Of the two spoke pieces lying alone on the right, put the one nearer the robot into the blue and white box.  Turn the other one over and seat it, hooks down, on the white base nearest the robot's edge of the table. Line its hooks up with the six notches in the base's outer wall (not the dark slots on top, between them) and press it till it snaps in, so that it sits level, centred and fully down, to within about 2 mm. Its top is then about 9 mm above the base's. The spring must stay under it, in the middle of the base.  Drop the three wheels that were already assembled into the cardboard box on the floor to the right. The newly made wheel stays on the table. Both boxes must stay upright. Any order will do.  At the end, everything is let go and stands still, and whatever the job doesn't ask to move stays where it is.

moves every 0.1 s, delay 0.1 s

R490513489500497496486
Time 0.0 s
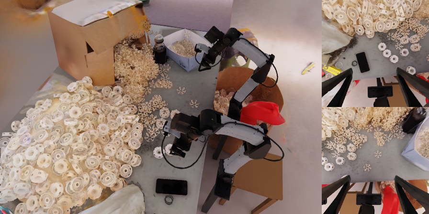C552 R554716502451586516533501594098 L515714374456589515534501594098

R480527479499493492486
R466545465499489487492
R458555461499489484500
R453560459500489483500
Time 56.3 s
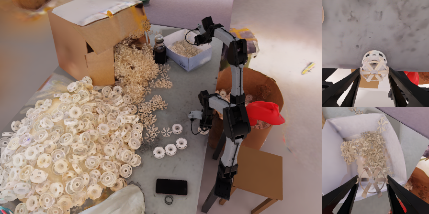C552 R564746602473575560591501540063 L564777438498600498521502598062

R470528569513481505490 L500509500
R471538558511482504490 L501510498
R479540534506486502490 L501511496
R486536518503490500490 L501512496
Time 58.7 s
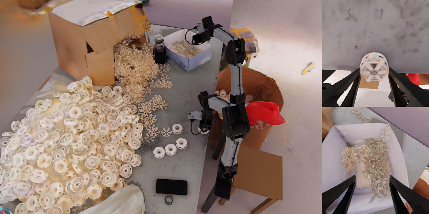C552 R563743601469573561589500545074 L564778437498600498521502598062

R515500474493510497500
R510498484496507498500
R506493490498505499500
R504489491500503499500
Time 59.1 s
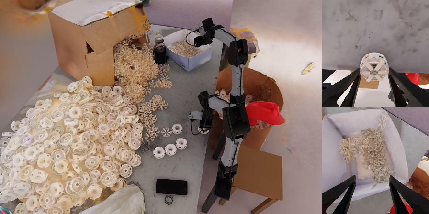C552 R566746596475577559592501539074 L564778437498600498521502598062

R503489491
R503488492
R502489493
R502492495
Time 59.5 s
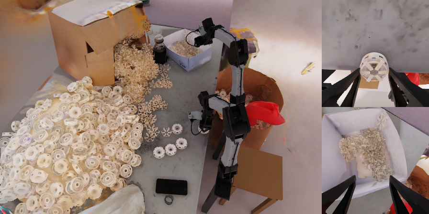C552 R567745595476577559593500538074 L564778437498600498521502598062

R501497498
hold
R500502500
R500502501
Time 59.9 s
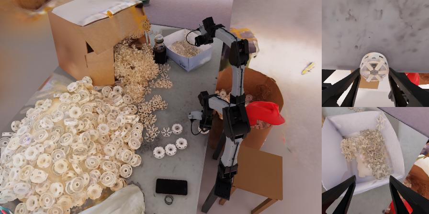C552 R567743594476577560593500537074 L564778437498600498521502598062

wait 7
L500504500
L500507499
L500509498
L501511496
L501511495
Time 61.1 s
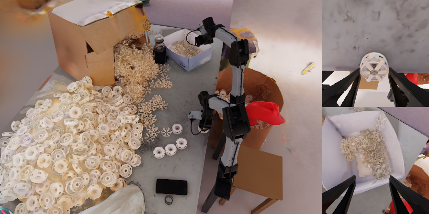C552 R567743594477577560593500537074 L564778438498600500521500598062

L501509495
L501508495498500499518
L501508494498500499518
L501508494498500499513
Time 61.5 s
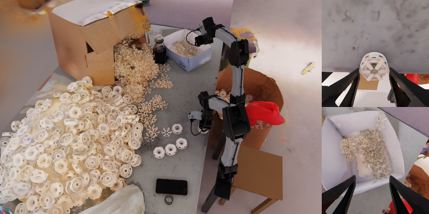C552 R567743594477577560593500537074 L564779439498600501521500598078

L501508493
L501506495
L500504497
L500502499
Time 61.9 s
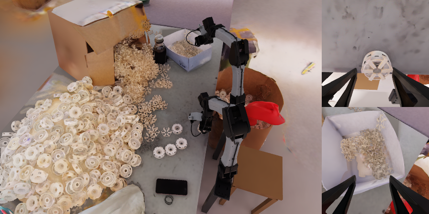C552 R567743594477577560593500537074 L564780437498600500521501598078

L500502499
L500485497
L501468496
L504450491
L506435489
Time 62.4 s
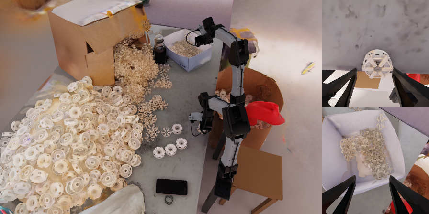C552 R567743594477577559593500537074 L564777437499600497521503598078

L507440486
L508452483
L507472486
L505484490
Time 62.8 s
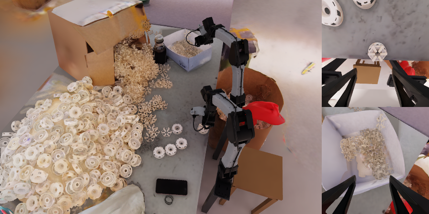C552 R567743594477577560593500537074 L565763434498600500521500598078

L503488495
L502488499
L502488501
L501488501
